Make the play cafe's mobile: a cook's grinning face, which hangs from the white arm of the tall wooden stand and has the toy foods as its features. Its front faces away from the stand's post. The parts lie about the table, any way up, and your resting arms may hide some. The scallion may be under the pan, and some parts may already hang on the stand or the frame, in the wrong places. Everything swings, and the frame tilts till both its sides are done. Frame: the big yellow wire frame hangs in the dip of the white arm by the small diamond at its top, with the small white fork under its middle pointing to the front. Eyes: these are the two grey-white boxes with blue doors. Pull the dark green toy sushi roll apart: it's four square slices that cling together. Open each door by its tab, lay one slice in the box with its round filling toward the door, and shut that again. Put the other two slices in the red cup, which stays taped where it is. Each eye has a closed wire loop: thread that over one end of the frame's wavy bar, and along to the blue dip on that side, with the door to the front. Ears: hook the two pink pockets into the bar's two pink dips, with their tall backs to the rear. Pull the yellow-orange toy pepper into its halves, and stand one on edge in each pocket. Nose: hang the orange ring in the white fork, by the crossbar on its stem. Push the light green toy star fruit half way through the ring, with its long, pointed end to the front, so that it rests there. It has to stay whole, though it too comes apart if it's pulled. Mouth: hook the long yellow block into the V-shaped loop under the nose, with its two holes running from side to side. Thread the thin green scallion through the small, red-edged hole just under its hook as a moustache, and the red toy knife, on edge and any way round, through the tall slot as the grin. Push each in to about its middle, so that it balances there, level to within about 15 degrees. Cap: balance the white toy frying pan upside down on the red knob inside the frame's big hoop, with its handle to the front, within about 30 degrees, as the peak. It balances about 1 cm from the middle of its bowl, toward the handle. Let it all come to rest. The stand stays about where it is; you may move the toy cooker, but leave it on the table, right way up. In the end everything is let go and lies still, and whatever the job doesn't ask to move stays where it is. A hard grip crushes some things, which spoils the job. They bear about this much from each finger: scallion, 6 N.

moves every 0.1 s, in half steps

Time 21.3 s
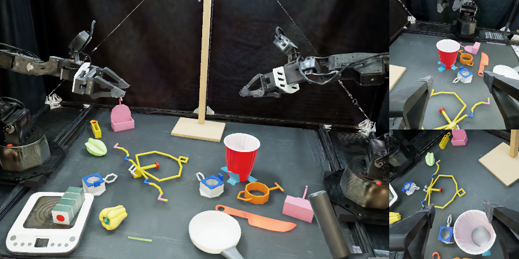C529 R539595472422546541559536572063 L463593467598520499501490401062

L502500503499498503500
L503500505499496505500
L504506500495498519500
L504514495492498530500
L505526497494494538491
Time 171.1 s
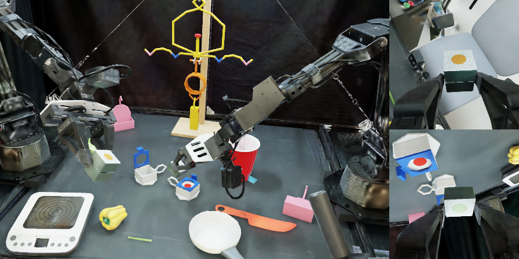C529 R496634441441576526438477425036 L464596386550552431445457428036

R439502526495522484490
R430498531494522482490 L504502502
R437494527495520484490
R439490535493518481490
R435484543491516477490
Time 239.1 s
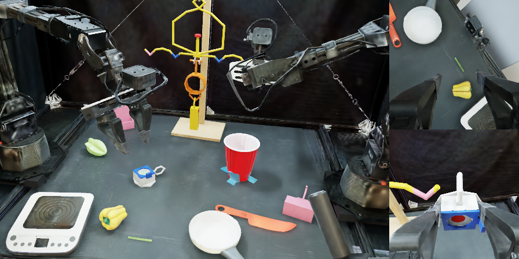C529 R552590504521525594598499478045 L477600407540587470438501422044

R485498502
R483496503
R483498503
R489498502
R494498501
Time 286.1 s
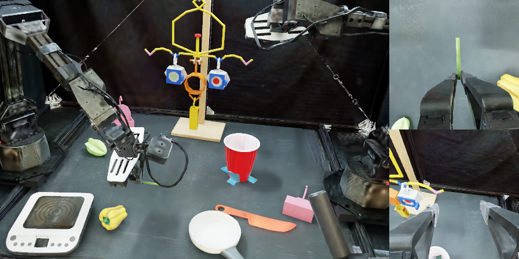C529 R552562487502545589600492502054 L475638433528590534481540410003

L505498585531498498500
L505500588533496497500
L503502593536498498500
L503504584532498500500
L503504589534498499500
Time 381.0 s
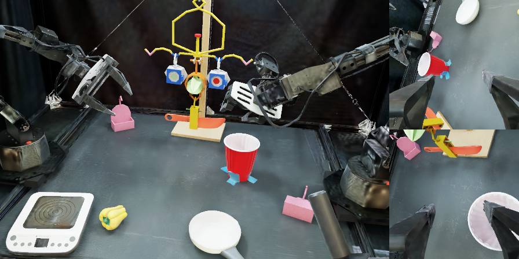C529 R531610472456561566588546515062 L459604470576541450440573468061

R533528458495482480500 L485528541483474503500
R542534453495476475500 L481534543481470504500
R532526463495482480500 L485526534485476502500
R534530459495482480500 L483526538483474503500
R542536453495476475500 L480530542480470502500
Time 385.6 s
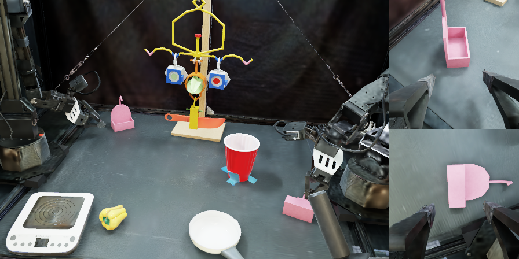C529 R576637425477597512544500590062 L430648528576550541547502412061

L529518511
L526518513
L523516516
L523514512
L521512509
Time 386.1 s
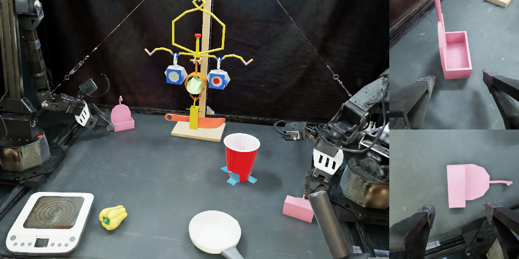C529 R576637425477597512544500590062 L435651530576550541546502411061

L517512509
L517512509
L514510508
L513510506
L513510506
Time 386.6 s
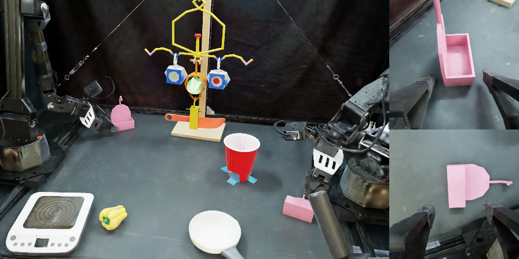C529 R576637425477597512544500590062 L439654532576550541547501411061

L512510505
L509504504
L504502500
hold
hold
hold
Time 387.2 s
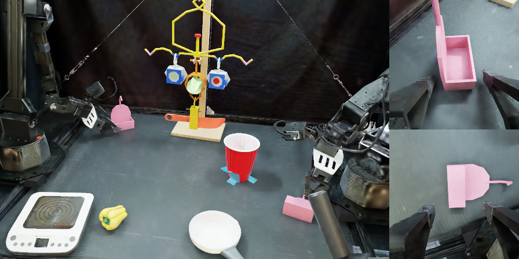C529 R576637425477597512544500590062 L440654533576550541546501411061

L502500499499500498460
L500500500500500500460
L500502500500500500460
L500500500500500500462
L500500500500500500462
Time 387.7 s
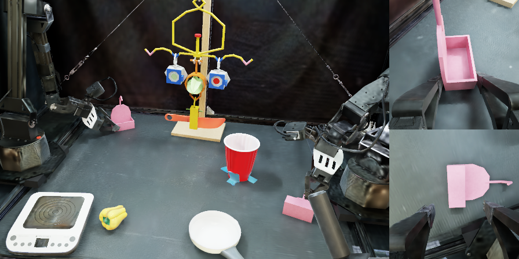C529 R576637425477597512544500590062 L440654533576550541546501411038

L500500500500500500462
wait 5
L498476497
L499450491500502500490
L500422496503504501490
L499410503504506502490
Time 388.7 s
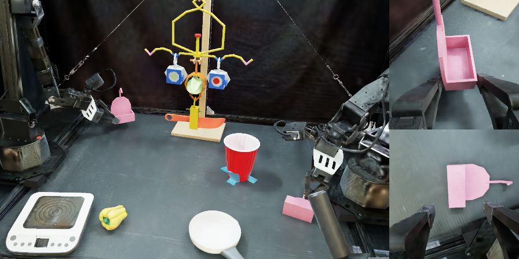C529 R576637425477597512544500590062 L441645532577550540545501411038

L509412499505520501490
L516416500508534502490
L522412494507542500490
L524404490505544501490
L529396486503546501490
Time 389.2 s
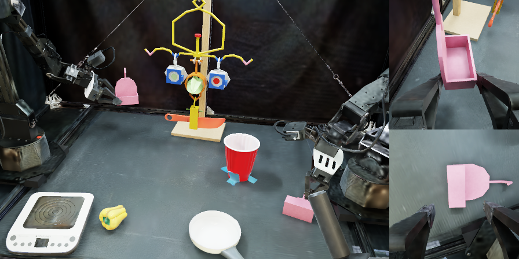C529 R576637425477597512544500590062 L446626530585549519521501402038

L529392483503548501490
L519396484503546501490
L509402488504544502490
L510420485502540503490
L517434481502536503490
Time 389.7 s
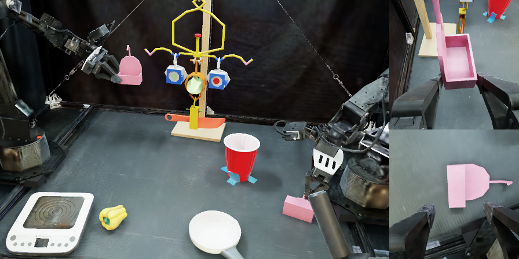C529 R576637425477597512544500590062 L449607526586550490488501401038

L522460487501522502490
L522476494500512500490
L520486502
L518488503
L521490504
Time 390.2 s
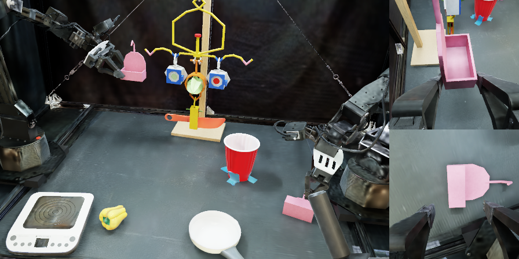C529 R576637425477597512544500590062 L453603524584551482479500402038

L521488504502500499490
L515490505
L509490508
L505492509
L505492509
L505492509
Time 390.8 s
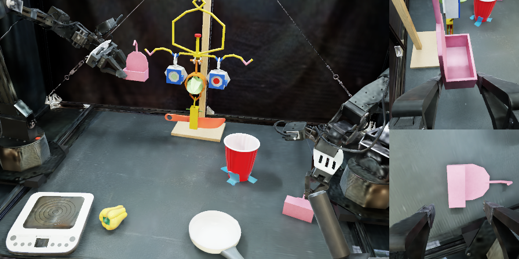C529 R576637425477597512544500590062 L455603524584551481478501403038

L505492509
L504494507
L502496503
hold
hold
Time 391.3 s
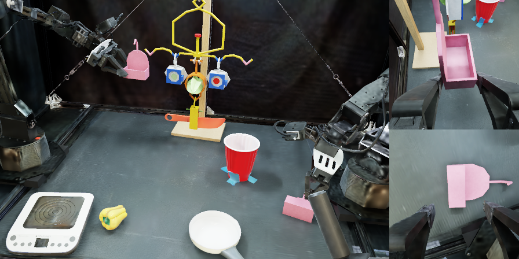C529 R576637425477597512544500590062 L455602524584550482479501402038

hold
L515502498
L531504494500502500490
L541506490
L539504491502504499490
L526504497
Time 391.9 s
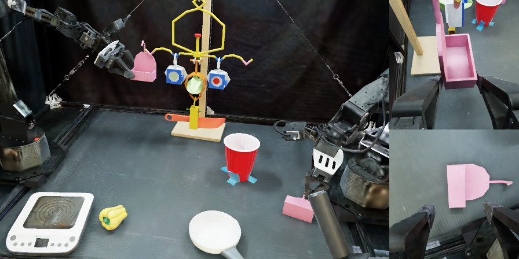C529 R576637425477597512544500590062 L461603523584550481477501403038

L518506494
L513510495
L513514490498500501490
L508514491
L509514492
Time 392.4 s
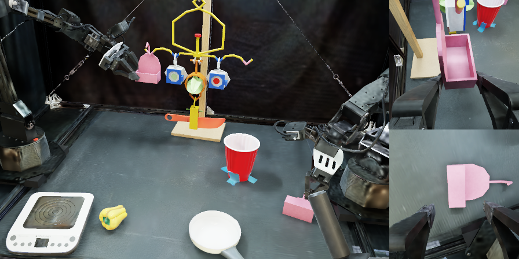C529 R576637425477597512544500590062 L464604523584550481478501403038

L510512494
L512514493500502500490
L510512494
L506510494
L500506496
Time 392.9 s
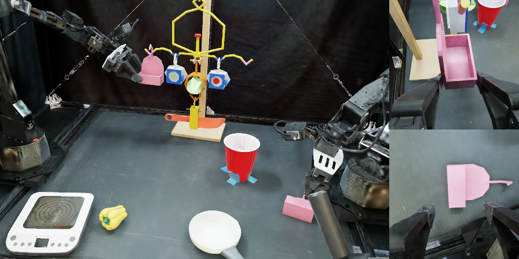C529 R576637425477597512544500590062 L467606522585550481478501403038

L498506497
L498504497
L497504495
L498504497
hold
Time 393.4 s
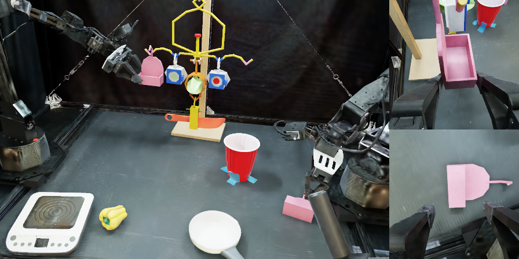C529 R576637425477597512544500590062 L467606522584550481477501403038

hold
hold
L499510498
L500518496
L501516497
L503516498
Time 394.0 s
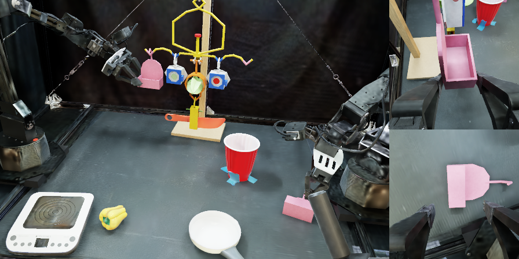C529 R576637425477597512544500590062 L466608521584550481477501403038

L506514499
L507514496
L508512498
L512512497
L514512496
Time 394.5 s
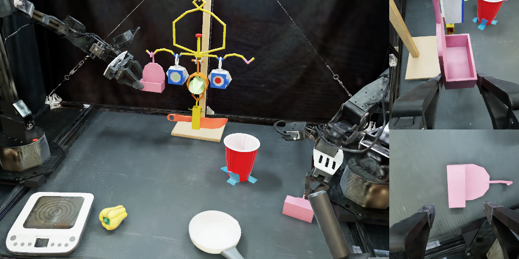C529 R576637425477597512544500590062 L468611521584550481477501403038

L510508497
L506506499
hold
hold
hold
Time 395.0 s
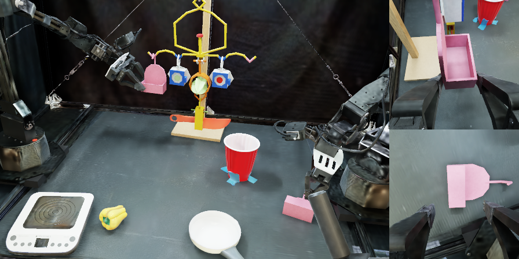C529 R576637425477597512544500590062 L469612521584550481477501403038

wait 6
L500498500502498499520
L500498500502498499520
L499500498500500500517
L498496501
hold
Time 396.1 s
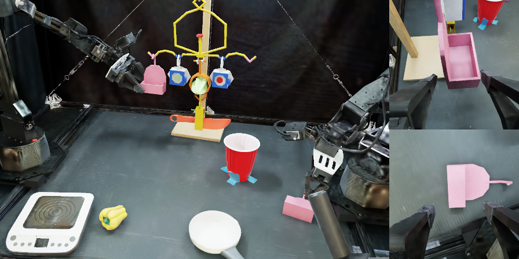C529 R576637425477597512544500590062 L469612520584550481477501403056

hold
hold
L481482511504498500500
L463466519506498499500
L455464522
L458470520
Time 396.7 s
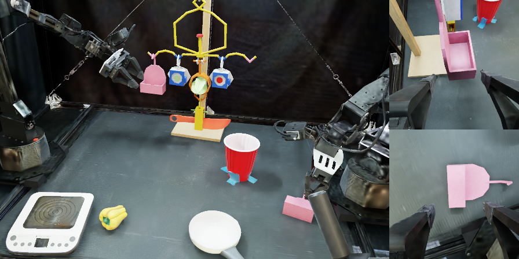C529 R576637425477597512544500590062 L464608522585550482477503403056

L470478515
L477482511
L481484511
L485486511
L485490511
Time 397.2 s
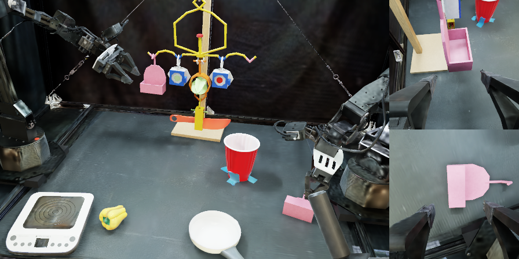C529 R576637425477597512544500590062 L459606523585550482477504403056

L483492507498498501500
L481492507
L485492506496498500500
L491492508
L495494507
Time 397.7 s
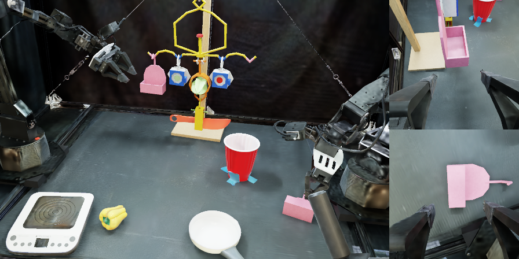C529 R576637425477597512544500590062 L457605522584550480476501403056

L498496508
L498496508
L498498508
L498498508
L499498505
hold
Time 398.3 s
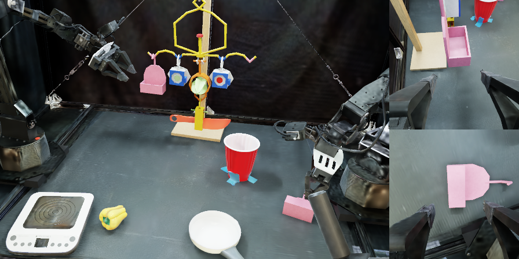C529 R576637425477597512544500590062 L456604523584550481477501403056

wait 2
R494522506
R491540508502502499500
R492536509
R495536507
R495536507
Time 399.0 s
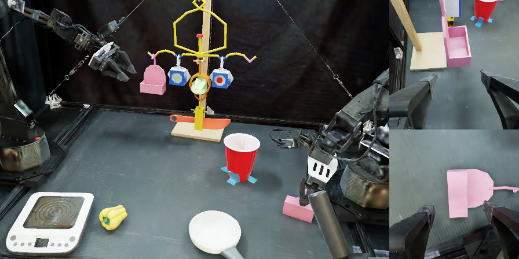C529 R574644426477597512544499590062 L456604523584550481477501403056

R497532506
R499528505
R499524505
R499522505
R499520505
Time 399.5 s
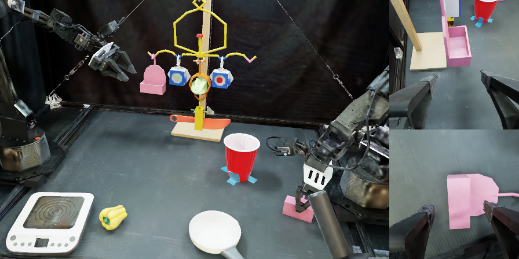C529 R573649426477596512544499590062 L456604523584550481477501403056

R500514504
R502514503
R503516501500500500500
R502516499
R503510501
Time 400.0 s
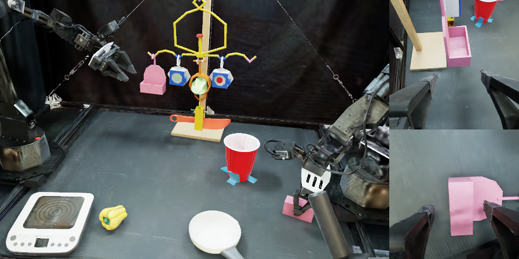C529 R572651426476596512544499590062 L456604523584550481477501403056

R503504501
R505504501
R505504501
R505504501
hold
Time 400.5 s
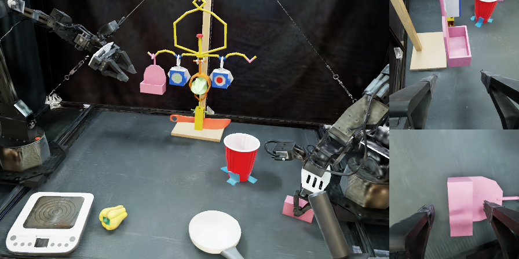C529 R572652426477596512544499590062 L456604523584550481477501403056

hold
R503500501498500501460
R500500500498500501460
R499498498498500501460
R498498501500500500470
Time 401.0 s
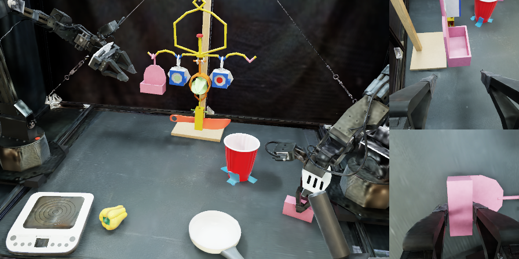C529 R573652426477597512544500590027 L456604523584550481477501403056

R500498500500500500474
R498498501500500500474
R498498501500500500474
hold
hold
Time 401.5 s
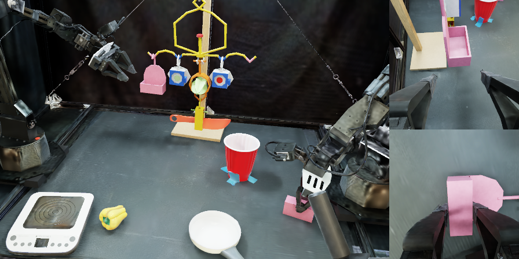C529 R573652426477597512544500590027 L456604523584550481477501403056

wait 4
R495472496498500501490 L496510472502494499500
R492446493498500504490 L491518445502486499500
R489448493 L491516445500486500500
R493446500501500502490 L501518437497482499500
R494442506504498500490 L506524427495478499500
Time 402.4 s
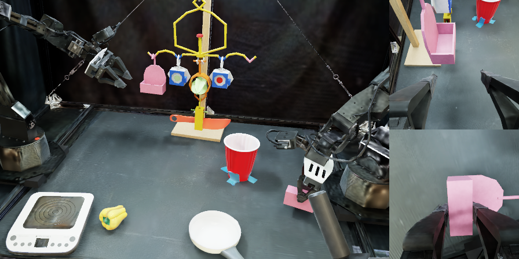C529 R572643427476596512544500590027 L455607514586549491489501401056

R497438511506498499490 L508526419494474497500
R494444526516498495490 L515524418493472495500
R492450542526496489490 L522522418492470493500
R492460542526496489490 L522520430492474493500
R488460551531496489490 L517520430491474492500
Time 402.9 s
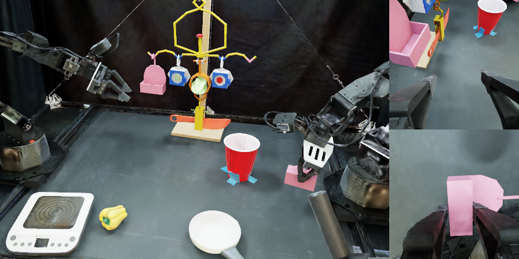C529 R572633434482595525540484590027 L459610498589544507510497401056

R486460556535496489490 L515518426488470491500
R486468547530498492490 L511518438490476494500
R486468547530498492490 L496530438486480504500
R484464553533496490490 L484540440480476509500
R484466548528498493490 L485538442485482511500
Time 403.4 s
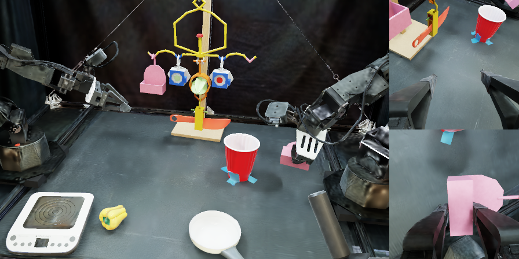C529 R570626445488588546535460585027 L460613483588543519528485405056

R482464549531498494490 L481544439486486520500
R479462556534498492490 L476548442483486526500
R481468548531496494490 L476544451486490524500
R482468549531498494490 L481534447488490523500
R482464552533496493490 L482532441487488526500
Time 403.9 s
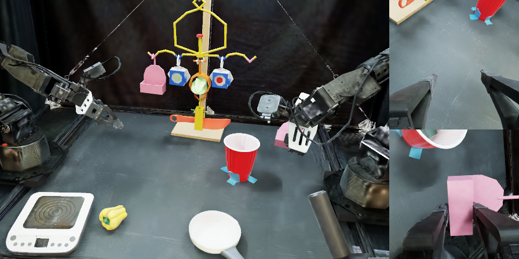C529 R568619456492576564530440574027 L455622471578559521541477412056

R482466549528498493490 L487526438491492524500
R484468548529498495490 L493518432494492522500
R482468549529498495490 L498514429495488519500
R482468549530498492490 L499514419497490518500
R484470553532498491490 L504512419497490515500
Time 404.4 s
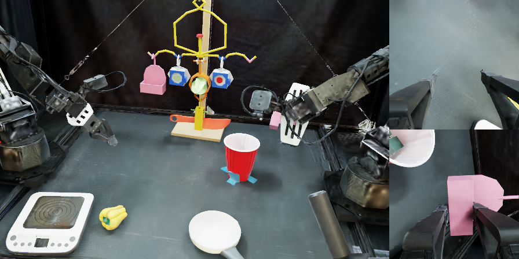C529 R566613467495562579524424561027 L453626455565573521553476419056

R487472554532498491490 L508510419499490514500
R492474553533498490490 L510508418498490513500
R493474555533498490490 L509512416500492512500
R494476554532498488490 L507514417500492512500
R495476556532498488490 L507514417500492512500
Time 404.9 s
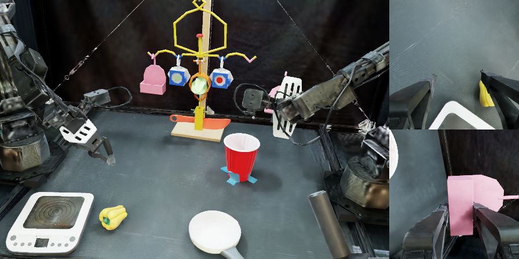C529 R563608478498543590517411543027 L454629437555580524563479425056

R497476555533498490490 L506518418501492513500
R499476554533498490490 L506522418499492514500
R499476554533498490490 L502524420500490516500
R497478555533498490490 L502524420501488518500
R496478553533496490490 L502526425501488518500
